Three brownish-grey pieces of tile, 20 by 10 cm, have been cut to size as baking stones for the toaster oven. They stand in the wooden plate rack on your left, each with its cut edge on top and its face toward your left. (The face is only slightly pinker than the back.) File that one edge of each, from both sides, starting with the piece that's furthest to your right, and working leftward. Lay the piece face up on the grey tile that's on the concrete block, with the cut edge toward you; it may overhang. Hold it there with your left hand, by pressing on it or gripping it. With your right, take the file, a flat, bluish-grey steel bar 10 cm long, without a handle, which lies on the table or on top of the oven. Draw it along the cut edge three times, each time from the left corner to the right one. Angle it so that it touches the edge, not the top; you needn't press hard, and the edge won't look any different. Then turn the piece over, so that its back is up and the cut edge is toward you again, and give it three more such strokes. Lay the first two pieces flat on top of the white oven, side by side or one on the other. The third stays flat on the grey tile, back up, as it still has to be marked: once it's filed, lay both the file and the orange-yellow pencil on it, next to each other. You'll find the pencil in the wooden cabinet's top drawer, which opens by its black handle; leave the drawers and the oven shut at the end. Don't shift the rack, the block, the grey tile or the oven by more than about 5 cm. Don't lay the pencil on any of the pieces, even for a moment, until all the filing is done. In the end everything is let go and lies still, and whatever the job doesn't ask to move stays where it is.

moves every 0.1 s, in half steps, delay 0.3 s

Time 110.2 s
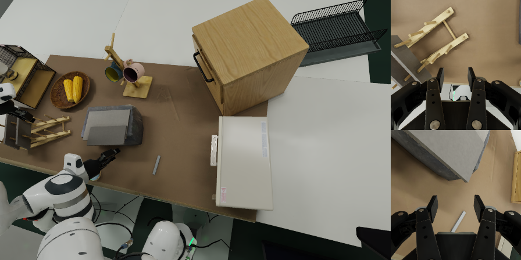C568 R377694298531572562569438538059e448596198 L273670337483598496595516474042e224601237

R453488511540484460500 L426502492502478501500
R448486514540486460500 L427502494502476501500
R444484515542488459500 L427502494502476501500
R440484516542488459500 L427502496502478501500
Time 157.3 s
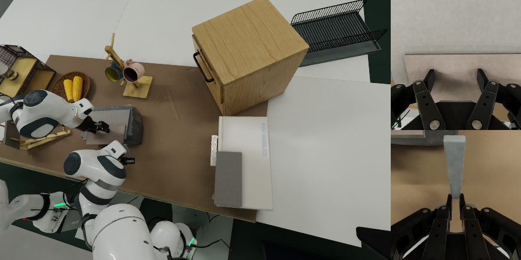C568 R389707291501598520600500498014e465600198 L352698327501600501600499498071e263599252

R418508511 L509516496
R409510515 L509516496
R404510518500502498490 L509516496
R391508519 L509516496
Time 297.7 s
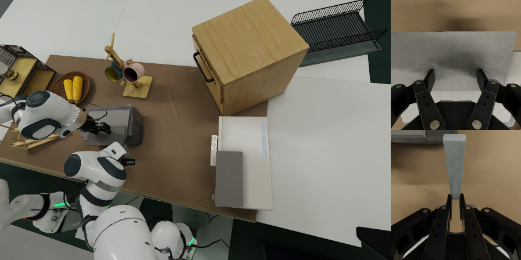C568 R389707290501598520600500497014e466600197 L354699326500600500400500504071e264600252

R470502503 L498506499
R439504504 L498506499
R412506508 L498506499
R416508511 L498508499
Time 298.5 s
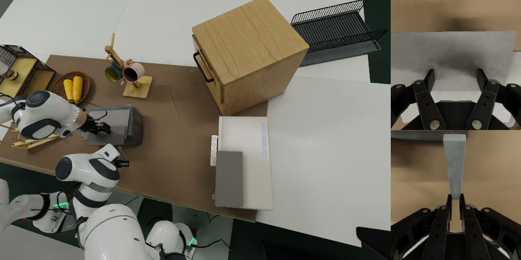C568 R381707288501598521600499497014e462599200 L354699326500600500400500504071e264600252

R401512525506500501490 L498506499
R396514528513500501490 L498506499
R387516526515502503490 L498506499
R405514524513502501490 L498506499
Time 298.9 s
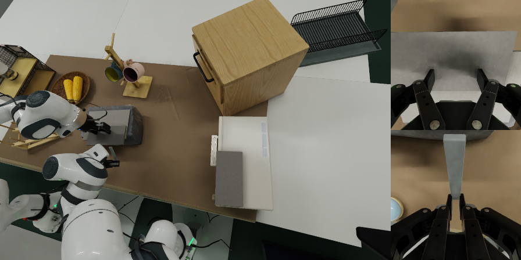C568 R370707289501598521600499497014e453597204 L354699326500600500400500504071e264600252

R404518530516500500490 L498506499
R400520538520500499490 L498508499
R393522543527500500490 L498506499
R406522538522500499490 L498506499
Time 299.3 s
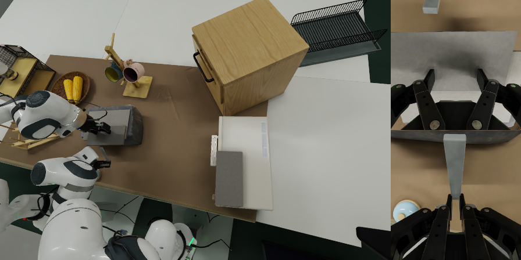C568 R358708290501596526600500497014e442596206 L354699326500600500400500504071e264600252

R403526543522500499490 L498508499
R401526550525498500490 L498506499
R403524551525498500490 L498506499
R418524546518498500490 L498508499
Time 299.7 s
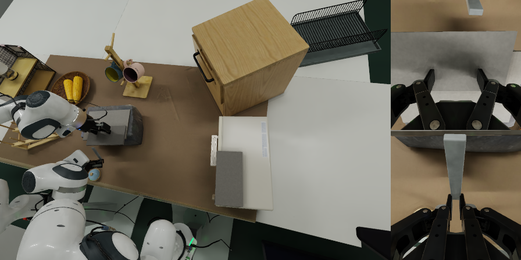C568 R346711293502593537600500496014e430596208 L354699326500600500400500504071e264600252

R433520540510498500490 L498506499
R451516536506498501490 L498508499
R465510533 L498506499
R490510527501498504490 L498506499
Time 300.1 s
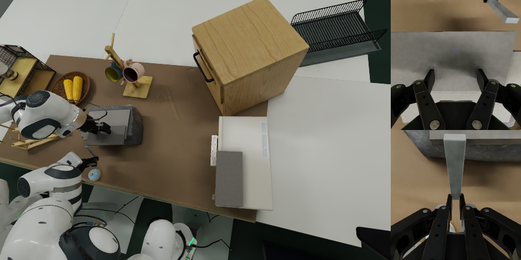C568 R337713297502589545600499496014e421597210 L354699326500600500400500504071e264600252

R512508524497498503490 L498506499
R535506519493498504490 L498508499
R552506511489496505490 L498506499
R564504502487496505490 L498508499
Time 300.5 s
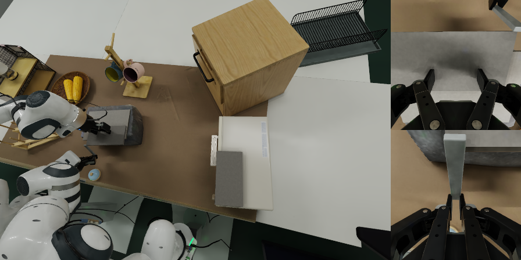C568 R335714300503589546600498496014e417599211 L354699326500600500400500504071e264600252

R573502497485496506490 L498508499
R576498493483494506490 L498508499
R576498491483494506490 L498508499
R575498489483494506490 L498508499
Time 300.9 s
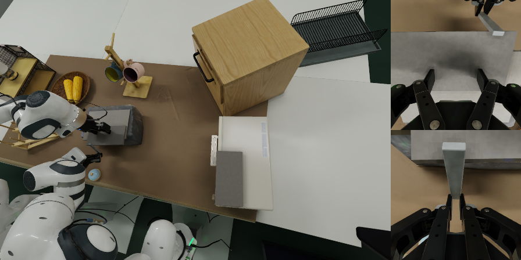C568 R343715302505590544600497494014e420598211 L354698326500600500400500504071e264600252

R573498487483494506490 L498508499
R573498485483494506490 L498506499
R574496485483494506490 L498506499
R574496485483496506490 L498508499
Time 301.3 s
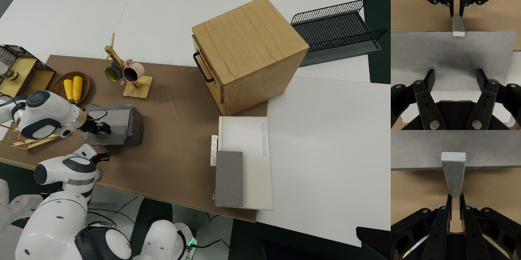C568 R354715301504593538600498495014e429596210 L354699326500600500400500504071e264600252

R576496484482496504490 L498508499
R576496484482496504490 L498506499
R574496485482496504490 L498508499
R574496485483496506490 L498508499
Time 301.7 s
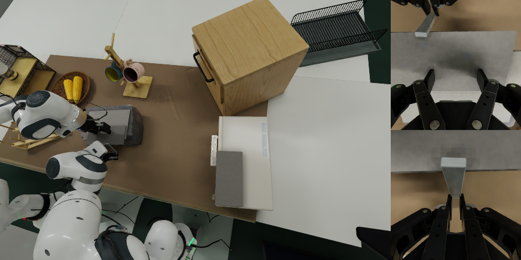C568 R367714300503595531600498495014e439596208 L354699326500600500400500504071e264600252

R573496485483494506490 L498506499
R569498486485494506490 L498506499
R561498488487494505490 L498508499
R549498489487496505490 L497508497
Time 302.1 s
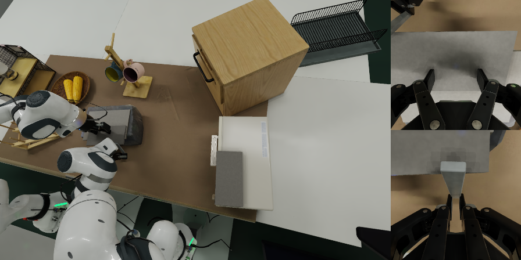C568 R377714300503597525600498495014e446596206 L354698326500600500400500504071e264600252

R531498491491496504490 L497506497
R515496484493496506490 L497506497
R506494480495496505490 L497506497
R503492477495496503490 L497506497
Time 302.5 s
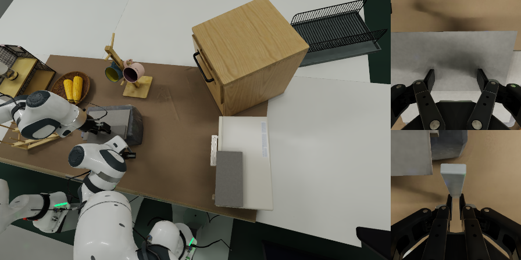C568 R387714299503598521600498495014e453597204 L354699326500600500400500504071e264600252

R503490479497496503490 L497506497
R503488479497496503490 L497506497
R504488481 L497506497
R504490481 L497506497
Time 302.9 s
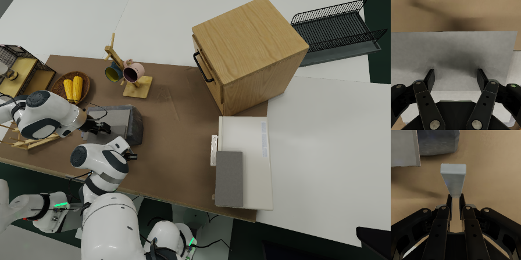C568 R388713296502598519600499495014e457597203 L354699326500600500400500504071e264600252

R503492485 L497506497
R502496491 L497506497
R501498496 L497506497
L497506497
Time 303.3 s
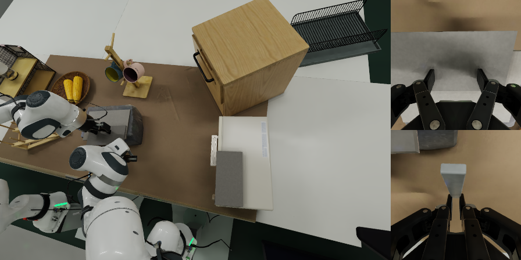C568 R389711293501598518600500496014e460598201 L354699326500600500400500504071e264600252

L497506497
L497506497
L497506497
L497508497
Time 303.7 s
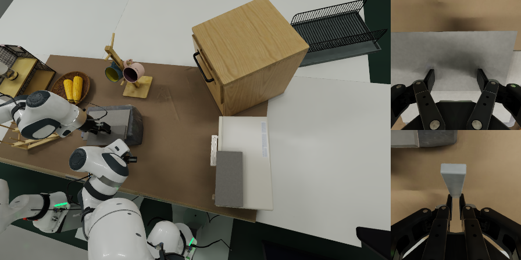C568 R389711293500598518600500496014e461598200 L354699326500600500400500504071e264600252

L497506497
L497506497
L497506497
L497506497
L497506497
L497506497
R500478500498486490490 L495474497
R502456500495474481490 L491442498
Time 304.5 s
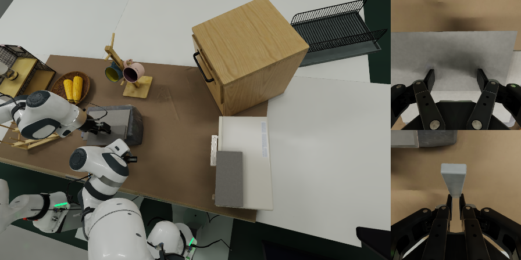C568 R389711293501598518600500497014e461598200 L354699326500600500400500504071e264600252

R499434502494466473490 L476420502500494500500
R494422508493462469490 L459402499499492502500
R490420509493460469490 L430402498499486502500
R488424509490460467490 L409406497499482502500
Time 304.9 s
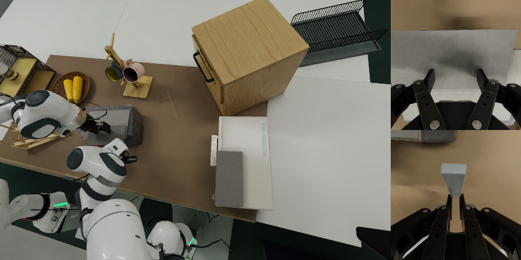C568 R390709292505599516600494504014e461598200 L355697326501600500400501503070e264600252

R488446511493470477490 L418426492501484504500
R489448513490472476490 L407440491501482504500
R491448512488470474490 L399454489501478504500
R489458513491474478490 L410466484501480504500
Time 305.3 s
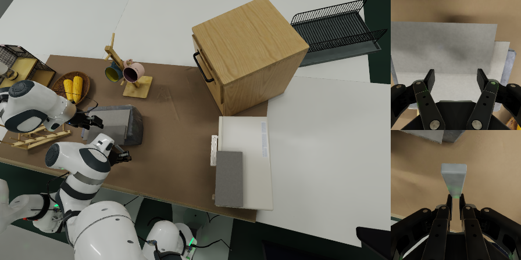C568 R391698291516598514595480525014e461598200 L349687329502600499400502499070e260599251

R482456519488474476490 L400466484501480504500
R480456521485470473490 L391464482501478504500
R478464521488476476490 L405466481501480504500
R471466527486474476490 L399464480501480504500
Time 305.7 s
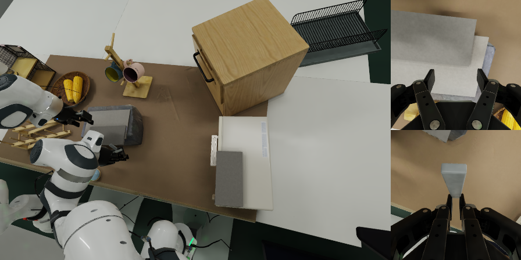C568 R392690291524596513588473540014e459598201 L340682332502600499400502491070e253598249

R468470532483472473490 L393464482501478504500
R469476528487478478490 L409468480501480504500
R465480537484478477490 L403468481501480504500
R461484544482474473490 L395466481501478504500
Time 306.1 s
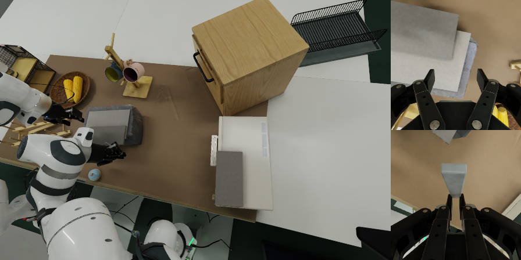C568 R392685293533594511577466554014e454597204 L329679333502600499401501483070e246598247

R464488541485480479490 L409470480503480503500
R458490551482478475490 L403468481503478503500
R456494557480476474490 L397468481501478504500
R459494553482480477490 L411472480501480504500
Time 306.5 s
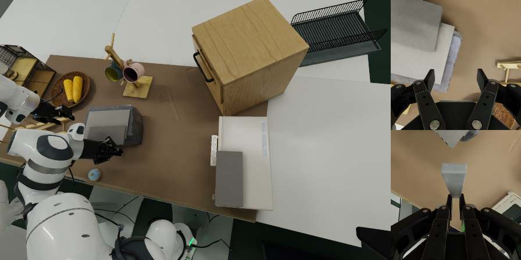C568 R390682296541591509565463567014e445596207 L318677335501600499403501475070e240598245

R454496558482478475490 L405470481501480504500
R451496563480476474490 L399470482501478504500
R457494553483482479490 L413474481501480504500
R454494560482480477490 L408472482503480503500
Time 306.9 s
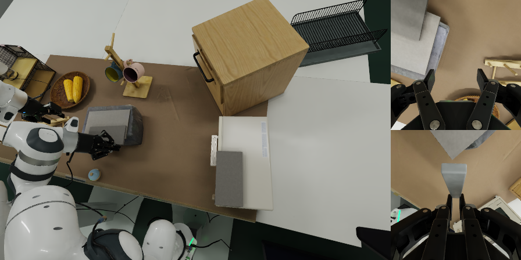C568 R387681301549587507552465578014e432596210 L308674337501600499406501467070e234599242

R453494564478478476490 L401472482503478503500
R457494555483482479490 L415474479501480504500
R455496562480482478490 L409472480501478504500
R454496566478478476490 L401472482501478504500
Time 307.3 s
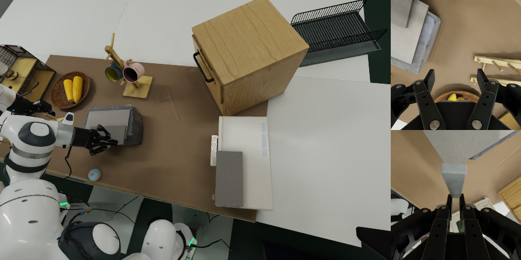C568 R383681307557582504538469587014e418599214 L297671338501600499409501459070e229600239

R458496557481484480490 L415476481501480504500
R455498562479482478490 L410474482501480504500
R449500565476480477490 L404472483501478504500
R453500556481484482490 L418476482501480504500
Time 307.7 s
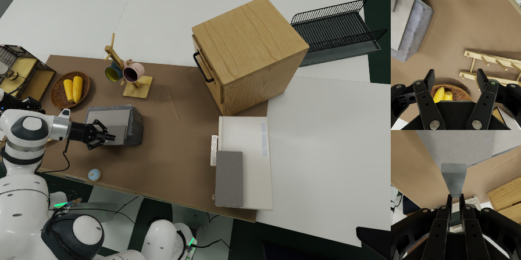C568 R380680313564577502525477594014e405605218 L286668340501600499412501452070e225601236

R448508559479482480490 L412472483501478504500
R447512562475480479490 L406468485501476504500
R451512554479484482490 L420472484501480504500
R456534547485488487490 L413468487501478504500
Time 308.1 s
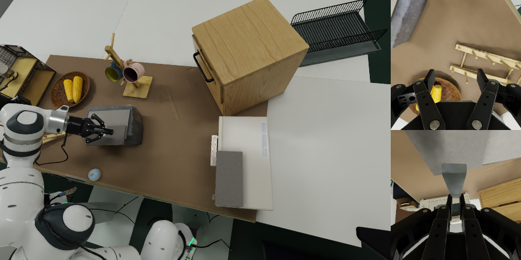C568 R377680319571570499514487598014e394613224 L276666341502600499416501445070e222602233

R460554540489492490490 L407466489499476504500
R466550529494494493490 L419468488499480506500
R470546521 L417466488499480504500
R473538515 L421468488499480504500
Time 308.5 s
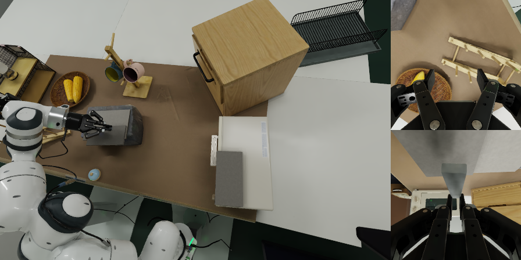C568 R373682325577564497505498600014e387622230 L266664342502600500421502438070e219603231

R474534512 L421468488499480504500
R476524512 L439474483499484506500
R476520514 L445476482499484506500
R477518516505500503490 L451476483499486506500
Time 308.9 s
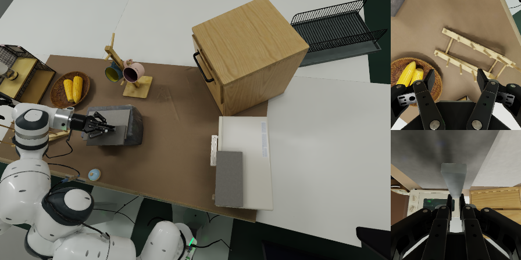C568 R372689326579561496503502600014e383627233 L256662344502600500426502433070e218604230

R477518516505500503490 L453478482499486504500
R477518516507500503490 L455478482499486504500
R477518516507498503490 L457480481499488504500
R475518516507498503490 L459480481499488504500
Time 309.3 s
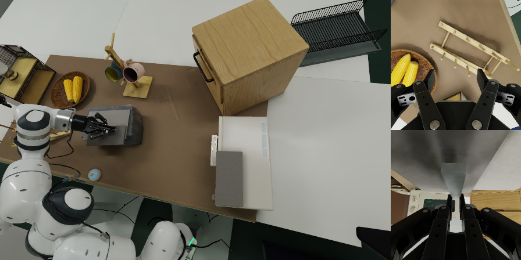C568 R372691326579561496503503600014e383627234 L250660344502600500430501429070e217604229

R475518516507498503490 L461480480499488504500
R477518516507498503490 L462480480499490504500
R477518516507498504490 L464482480499490504500
R477516516507498504490 L470482478499492504500
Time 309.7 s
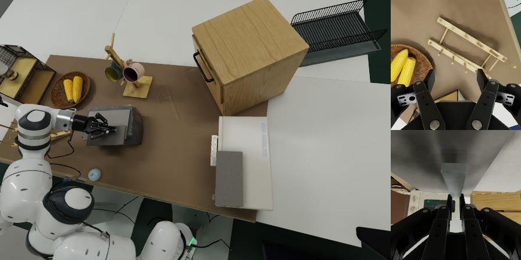C568 R372691326579561495504503600014e383628234 L246659345502600500432502427070e217604229

R477516516507498504490 L476484477499492504500
R477516516507498504490 L478486476499494504500
R477516518507498504490 L480486476499494504500
R481512515507500503490 L480486476499494504500
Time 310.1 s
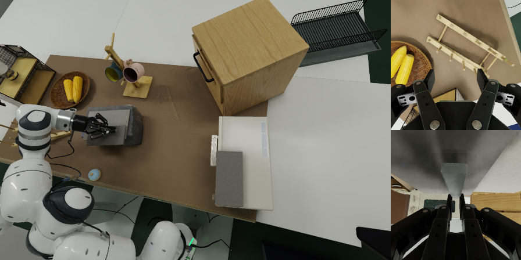C568 R372692326579561495503503600014e383628234 L244659346502600501433502426070e217604229

R484508512506502501490 L487486480499494502500
R489504507 L495488487
R495502505 L501494494
L504500499
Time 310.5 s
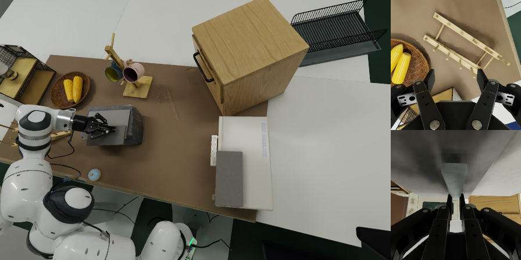C568 R370693327578562497502502600014e382629234 L242658344501600500434500424070e216605228

L504502501
L502504501
R501498496 L500504502
R501498496 L499504502
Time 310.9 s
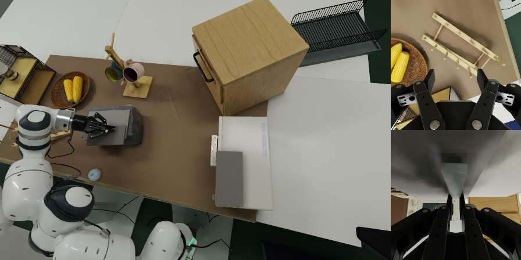C568 R369694328578562498503500600014e381630235 L241656342501600500436500424070e214606227

R501498496 L499504502
R501498496 L499504502
R501498496
R501498496
R501498496
R501498496500500500527
R501498496500500500527
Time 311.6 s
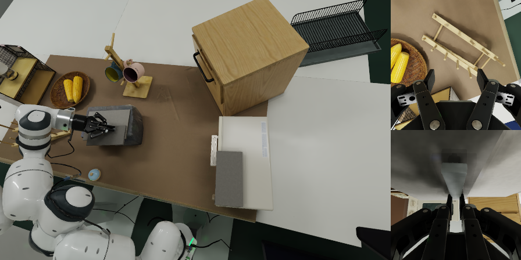C568 R369694329578562498503500600014e381630235 L241657342500600499436500423070e214606227

R501496496500500500527
R501496496500500500517
R503450497
R506404499
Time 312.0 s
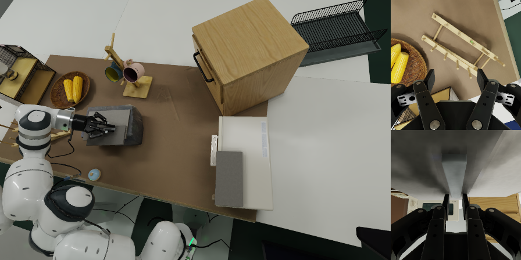C568 R369694329578562498503500600030e381630235 L241657342500600499436499423070e214606228

R541386519515506501500
R577386540525508500500
R600416549529512501500
R605448547531514501500
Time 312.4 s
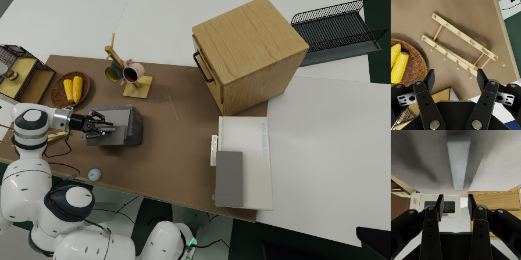C568 R369688328578562497505499600040e382629235 L241657342500600499436499423070e214606228

R601474546531512503500
R576492534525506500500
R573494532523504501500
R574492534527506502500
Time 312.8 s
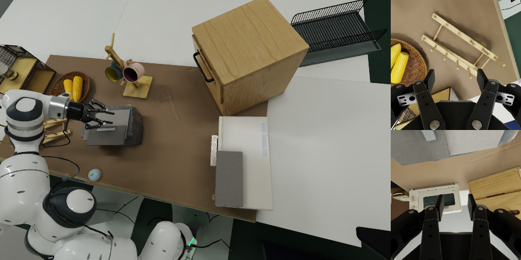C568 R381674334578563499513485598040e388623234 L241657342500600499436499423070e214606228

R585486540529506501500
R571490531523504503500
R573488532523504503500
R576488536526506504500
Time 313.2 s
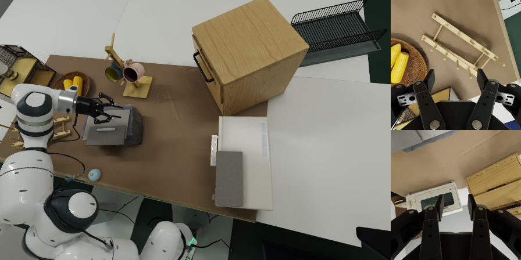C568 R392671340578563502520473594040e392619233 L241657342500600499436500423070e214606228

R586486542530506503500
R569492533523504503500
R573490532524504505500
R574490536526504504500
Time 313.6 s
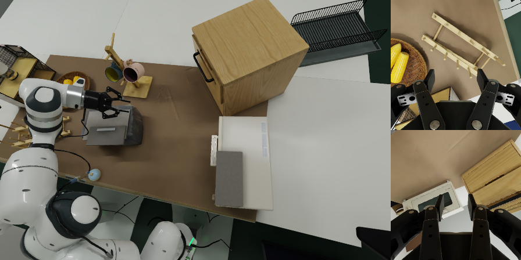C568 R402668344577563505526462589040e396615232 L241657343500600499435500424070e214606228

R584486542530506505500
R569492533522504505500
R571490533522504505500
R574488536526504504500
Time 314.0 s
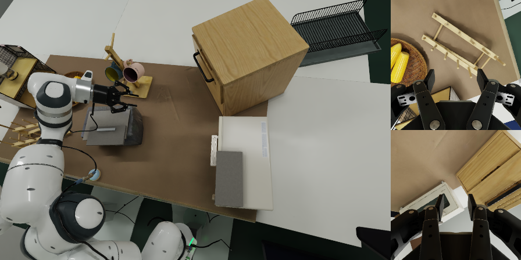C568 R412666350577564509531451581040e400612232 L241657343500600500435500424070e214606227

R582486543530506505500
R565492532522504505500
R569492533522504505500
R572490537524504505500
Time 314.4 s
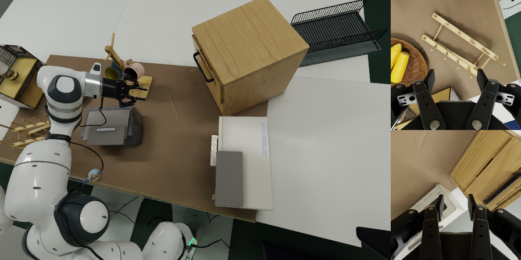C568 R423663355576564512538443573040e404610232 L241657343500600500435500424070e214606227

R582486543528506506500
R565492534521502503500
R569490533522504505500
R570488537524504505500
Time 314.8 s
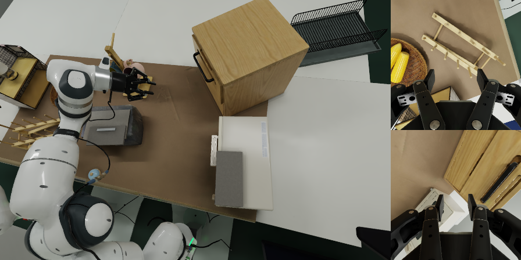C568 R433660360575565515544436563040e407609233 L241657343500600500435500424070e214606227

R580486543528506506500
R565490534521504503500
R567490534522504505500
R568488538524504507500
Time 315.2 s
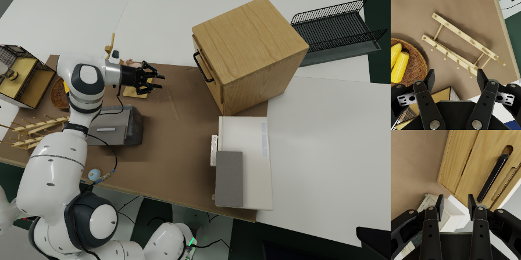C568 R443657365574565518549430552040e410608234 L241657343500600500435500424070e214606227

R578486544528506508500
R563490535522504505500
R566496536520504506500
R567498540520506508500
